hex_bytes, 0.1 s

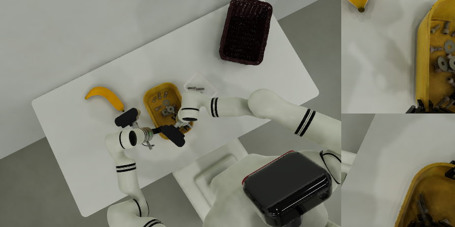R 37 983 53, -8 99 -11, -76 1 65, 10. L -54 957 18, 28 95 9, 85 -29 44, 9. Camera 1007, 0 99 10, 100 0 0

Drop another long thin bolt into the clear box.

7E5807749800800800FFF800800800800800800EB0
